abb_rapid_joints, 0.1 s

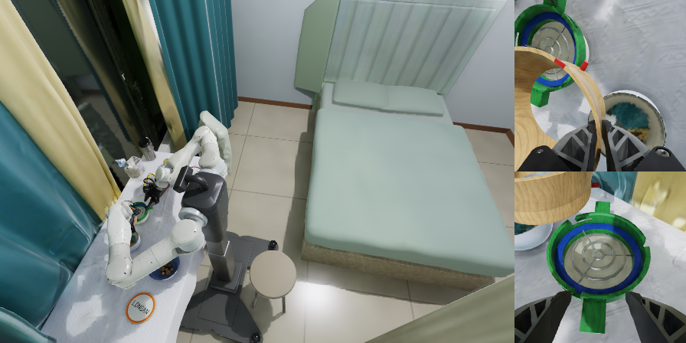R joints -23 -25 -4 -118 80 28 -19, 432 -116 104, 54 42 -73, 63 -77 2, 53. L joints 8 -47 0 -104 6 23 -68, 448 66 155, 24 -19 -95, -75 59 -31, 3. Camera -374 658 1519, 10 -62 -78, -99 -16 0
T_ROB_R: MoveAbsJ [-22.8,-24.5,-3.9,-117.7,80.3,28.1,-19.0], vmax, fine, tool0;
T_ROB_R: g_MoveTo 52.7;
T_ROB_L: MoveAbsJ [7.6,-47.2,0.0,-104.3,6.4,23.4,-67.7], vmax, fine, tool0;
T_ROB_L: g_MoveTo 3.3;

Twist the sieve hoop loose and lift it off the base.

T_ROB_R: MoveAbsJ [-20.7,-26.8,-3.1,-115.7,81.8,32.3,-18.2], vmax, fine, tool0;
T_ROB_R: g_MoveTo 52.6;
T_ROB_L: MoveAbsJ [7.5,-44.8,-0.1,-105.1,6.3,21.6,-67.6], vmax, fine, tool0;
T_ROB_L: g_MoveTo 0.0;
